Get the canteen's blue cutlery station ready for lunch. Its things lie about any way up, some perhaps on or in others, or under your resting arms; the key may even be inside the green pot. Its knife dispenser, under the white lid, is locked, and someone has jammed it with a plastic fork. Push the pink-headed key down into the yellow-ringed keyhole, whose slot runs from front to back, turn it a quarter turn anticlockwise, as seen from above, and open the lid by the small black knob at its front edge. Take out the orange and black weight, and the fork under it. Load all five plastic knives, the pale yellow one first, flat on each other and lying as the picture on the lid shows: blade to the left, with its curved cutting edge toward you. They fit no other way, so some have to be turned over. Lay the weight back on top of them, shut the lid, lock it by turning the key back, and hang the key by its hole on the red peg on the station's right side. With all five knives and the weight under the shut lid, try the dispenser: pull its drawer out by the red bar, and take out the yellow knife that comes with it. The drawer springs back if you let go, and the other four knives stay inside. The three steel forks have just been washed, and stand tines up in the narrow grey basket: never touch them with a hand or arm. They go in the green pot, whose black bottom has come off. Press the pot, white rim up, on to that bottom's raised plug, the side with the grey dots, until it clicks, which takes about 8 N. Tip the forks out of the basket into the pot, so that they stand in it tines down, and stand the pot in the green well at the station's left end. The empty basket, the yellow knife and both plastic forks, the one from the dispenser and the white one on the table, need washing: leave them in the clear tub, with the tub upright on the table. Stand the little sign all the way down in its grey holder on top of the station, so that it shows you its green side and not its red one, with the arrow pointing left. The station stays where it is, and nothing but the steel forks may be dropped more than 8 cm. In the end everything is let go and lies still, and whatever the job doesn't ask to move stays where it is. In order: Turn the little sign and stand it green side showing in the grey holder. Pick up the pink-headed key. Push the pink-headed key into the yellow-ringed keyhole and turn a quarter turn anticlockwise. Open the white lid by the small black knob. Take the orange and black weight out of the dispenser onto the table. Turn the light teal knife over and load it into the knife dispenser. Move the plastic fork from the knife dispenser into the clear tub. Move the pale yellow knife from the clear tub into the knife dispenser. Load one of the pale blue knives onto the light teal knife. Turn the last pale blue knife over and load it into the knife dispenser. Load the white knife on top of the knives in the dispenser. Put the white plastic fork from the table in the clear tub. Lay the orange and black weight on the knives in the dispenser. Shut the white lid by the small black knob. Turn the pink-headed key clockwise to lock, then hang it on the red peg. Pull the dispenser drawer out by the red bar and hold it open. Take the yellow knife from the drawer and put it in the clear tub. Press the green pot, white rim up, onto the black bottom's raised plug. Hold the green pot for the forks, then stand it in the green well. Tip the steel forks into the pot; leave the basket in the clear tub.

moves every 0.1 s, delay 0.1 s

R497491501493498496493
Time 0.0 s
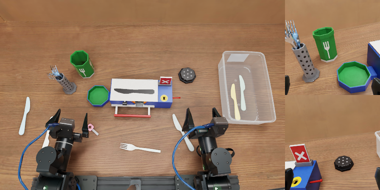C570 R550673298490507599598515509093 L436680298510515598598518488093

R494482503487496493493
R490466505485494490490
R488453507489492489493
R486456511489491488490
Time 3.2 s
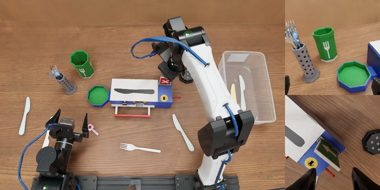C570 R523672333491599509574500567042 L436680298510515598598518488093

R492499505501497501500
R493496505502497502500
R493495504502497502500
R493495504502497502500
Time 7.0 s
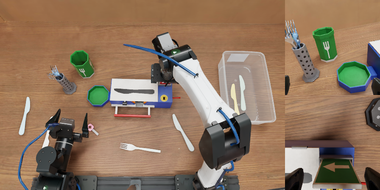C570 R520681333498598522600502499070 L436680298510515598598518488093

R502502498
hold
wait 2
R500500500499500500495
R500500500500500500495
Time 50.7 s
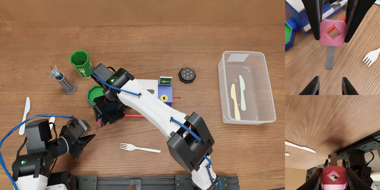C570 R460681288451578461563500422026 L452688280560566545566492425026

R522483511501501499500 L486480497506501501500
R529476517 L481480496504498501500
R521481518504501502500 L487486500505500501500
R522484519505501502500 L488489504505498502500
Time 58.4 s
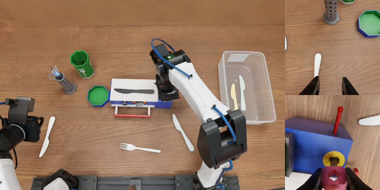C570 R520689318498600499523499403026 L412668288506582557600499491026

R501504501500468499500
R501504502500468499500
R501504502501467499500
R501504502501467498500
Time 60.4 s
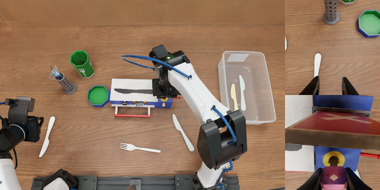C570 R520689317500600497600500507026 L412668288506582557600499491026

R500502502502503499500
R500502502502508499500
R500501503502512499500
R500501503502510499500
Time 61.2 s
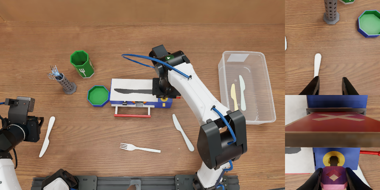C570 R520689317500600497600500498026 L412668288506582557600499491026

R500501503
R500501503
R500501503
R500501502
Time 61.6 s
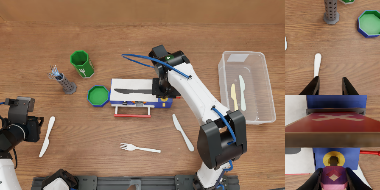C570 R520689318500600497600500498026 L412668288506582557600499491026

R500501502
R500501502
R500501502
R501501502
R500501502
R500501502501500500518
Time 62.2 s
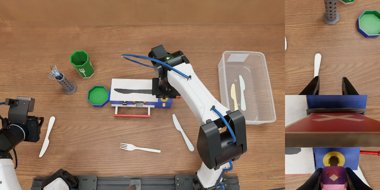C570 R520689318501600498600499498026 L412668288506582557600499491026

R501501502501500500518
R501500497499500500511
R500498496
R499498497
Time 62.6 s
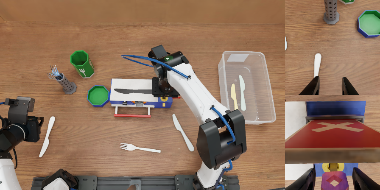C570 R520690319502600500600498498043 L412668288506582557600499491026

R499498497
R499489497 L514504503501499500500
R499480498 L528508505502499499500
R497472502 L538512505502498499500
R494472509505501504500 L526510502500495499500
R494469504507501504500 L524512502499492499505
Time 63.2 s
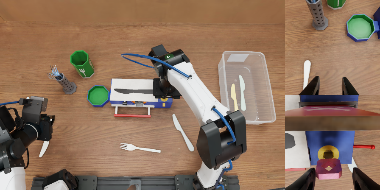C570 R521687316504600496600496498043 L422669290509579560599499486026

R495465497509500503500 L526513504499492500505
R494456494511499504500 L532514505500492500500
R493457496512499504500 L518511503500490501500
R500459493514499504500 L517511504500488501500
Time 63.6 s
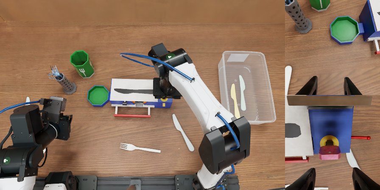C570 R521681314503600498600497498043 L435673292512578561599497484031

R506461490516498503500 L521511506502489502500
R512461482516498502500 L529512507503491501500
R509469486514498502500 L516509505502490502500
R514476487513497501500 L515511506501489503505
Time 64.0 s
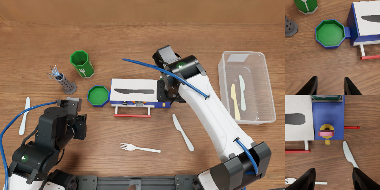C570 R523671309500599510600500499043 L447676293513576563599496485031

R521482485513497500500 L521511508503490503505
R528481482514496500500 L529513509503492502500
R522481488513496500500 L518510506503491503500
R525483489513496500500 L518509507503491503500
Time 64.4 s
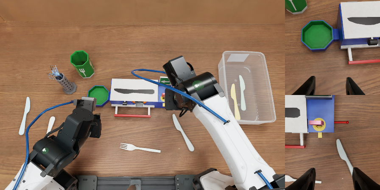C570 R529666303498598522600502501043 L457680295511576564599496488035

R528487488512496500500 L523508509505492502500
R534487484513496499500 L531510510505493502500
R524486489512495500500 L521506508505493503500
R524490490511494499500 L522503509505493502500
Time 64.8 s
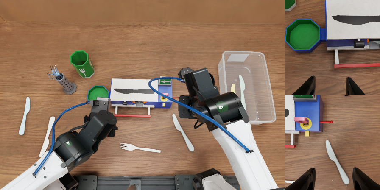C570 R538664299497595531600502501043 L466684297509576565599496490035

R527494490510494500500 L528499512507494501500
R532495486510494500500 L537500514508495500500
R520493490509493500500 L527496512508495500500
R520496492509491500500 L515498516507495500500
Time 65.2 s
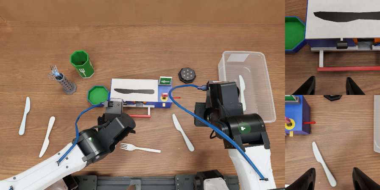C570 R550662294499591542600501501043 L477690298506575566600498493035

R524501493509491501500 L508500521506496500500
R528503491509491501500 L507504522505497501500
R514499494508489501500 L502503517504498503500
R508498497507488500500 L500499511503499504500
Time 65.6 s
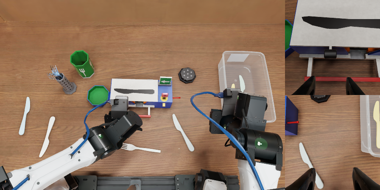C570 R561664291499588547600501500043 L481692303506573569600496496035

R508499499507489500500 L499496507503500504500
R510499499507492500500 L499495507503500504500
R507498499507492500500 L499495507503499503500
R504497501507492500500 L499495507503499503500
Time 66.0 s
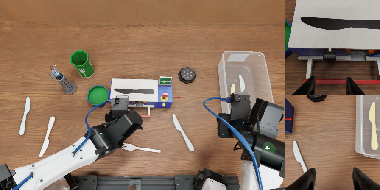C570 R567666289497587550600502504043 L481693303506573569600496495035

R503496501507493500500 L500494506503499502500
R502496501506493500500 L501493505503499501500
R502496501506494500500 L501495504
R503496502506494500500 L501497502
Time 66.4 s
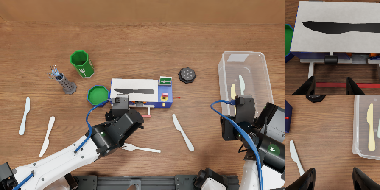C570 R570666289495585552600502506043 L481692305504571570600498496035

R502497502506495500500
R499496503505495500500
R497496503504496500500
R497495503504496500500
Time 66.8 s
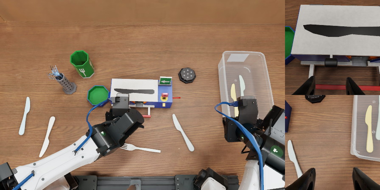C570 R571667288494584554600502508043 L481691305503571571600499496035

R497495503504497500500
R497495503504497500500
R497495503503498500500
R498496502503498500500
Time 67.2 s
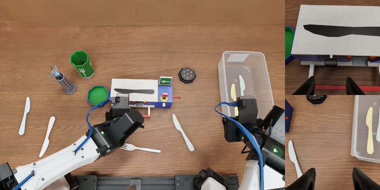C570 R571666289493584554600502509043 L481691305503571571600499496035

R499497501
R499497501
hold
hold
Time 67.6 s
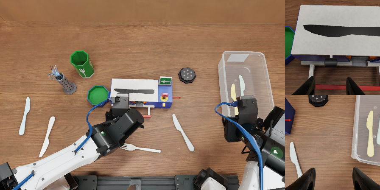C570 R571666289493582556599501511043 L481691305503571571600499496035

hold
L500505504
L500510509
L499513512
L497514511
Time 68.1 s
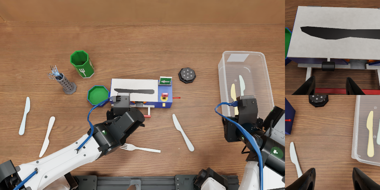C570 R571665289493582556599501511043 L482692307504570572600497497035

L496514507498501502500
L497512503498502502500
L497510503498502502500
L496511503
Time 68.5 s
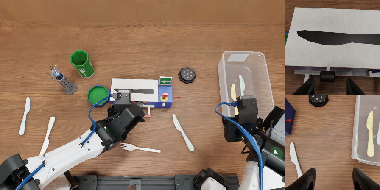C570 R571665289493582556599501511043 L482695310504570572600498497035

L496512504
L496512504
L496512503
L496510501
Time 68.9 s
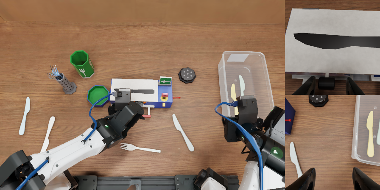C570 R571665289493582556599501511043 L482696312504570572600498497035

L496508499
L496507498
L496506498
L496507498
L496506498
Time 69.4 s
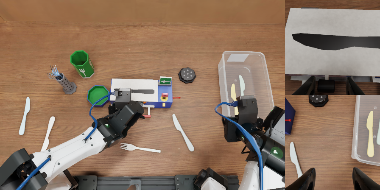C570 R571665289493582556599501511043 L482697313504570571600498497035

L496507497
L496507497
L497505497
L498503498
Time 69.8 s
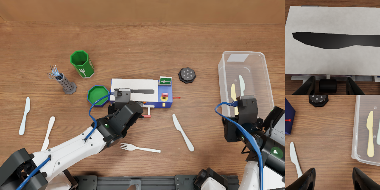C570 R571665289493582556599501511043 L481698313504571571600499496035

L499502499
hold
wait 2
L500500500500499500495
L500500500500499500495
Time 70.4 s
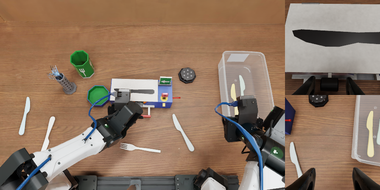C570 R571665289493582556599501511043 L481699312504571570600499496034

L500500500500499500494
L500499500500499500494
L500499500501499500494
L500499500501499499494
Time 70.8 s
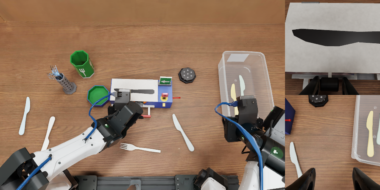C570 R571665289493582556599501511043 L481699312503571570600499496025

L500499500500499500494
L500499500500500500494
L500499500501500500494
L501499500500500499494
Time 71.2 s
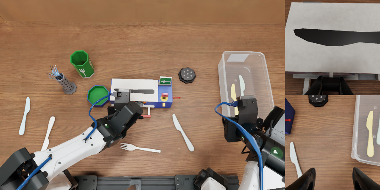C570 R571665289493582556599501511043 L481699312503571570600499497018

L501499500500500499495
L501499500500500499495
L501492500500500500507
L501486501
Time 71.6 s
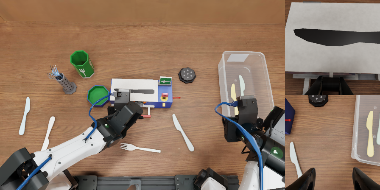C570 R571665289493582556599501511043 L481699312503571570600499497018

L501479502
L501473504
L502467506503501498500
L502465508503501497500
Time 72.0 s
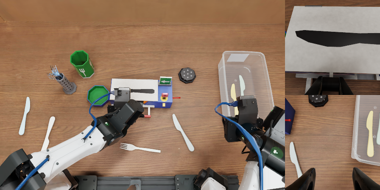C570 R571665289493582556599501511043 L481696312501572569600501497018

L501464510503501498500
L502462512503501498500
L502459516504501498500
L502457520504501498500
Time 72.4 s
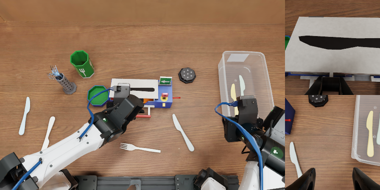C570 R571665289493582556599501511043 L481690313501574567600501497018

L502457524505501498500
L502458528506501498500
L502463530505501498500
L502468530503501498500
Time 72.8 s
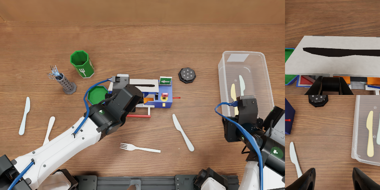C570 R571665289493582556599501511043 L481681319502572569600500497018

L502475530
L502478530
L502482530
L502485530
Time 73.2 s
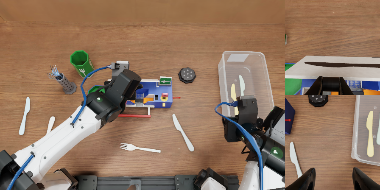C570 R571665289493582556599501511043 L481674328502571570600500497018

L502488530
L502491530
L502494529
L502496526
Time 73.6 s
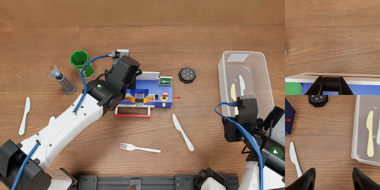C570 R571665289493582556599501511043 L481672336502571570600500497018

L502497519
L502499519
L502499518
L502500518
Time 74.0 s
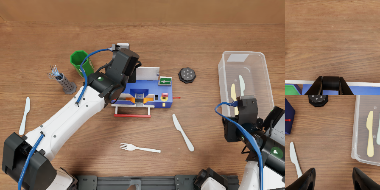C570 R571665289493582556599501511043 L481672341503571570600499497018

L502500515
L502501514
L502501514
L502502515
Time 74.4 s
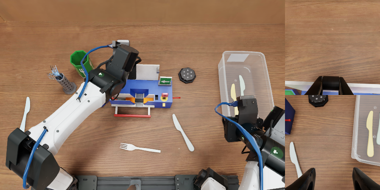C570 R571665289493582556599501511043 L481672344503571570600499498018

L502502515
L502502513
L502501510
L502501507
